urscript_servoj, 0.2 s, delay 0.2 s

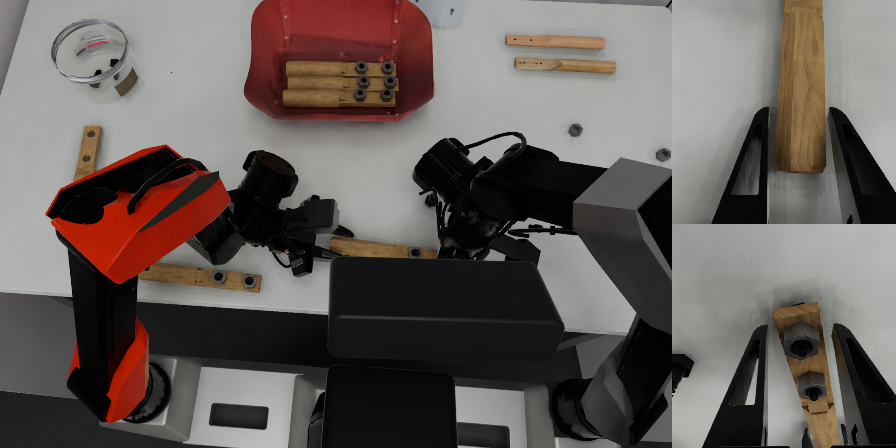R joints 43 112 -67 43 1 154, 205 -119 31, 1 1 -100, -96 30 -1, 34. L joints -35 116 -29 -39 -43 38, 218 35 15, -4 -87 -50, -100 4 0, 32. Camera -41 48 800, 35 0 -94, 4 -100 1
servoj([0.7518, 1.9582, -1.1636, 0.7554, 0.0097, 2.6819]) # right
rq_move(171) # right
servoj([-0.6047, 2.0329, -0.5103, -0.6762, -0.7448, 0.6665]) # left
rq_move(175) # left

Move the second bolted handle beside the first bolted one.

servoj([0.7475, 1.9791, -1.2007, 0.7850, 0.0145, 2.2381]) # right
rq_move(168) # right
rq_move(176) # left
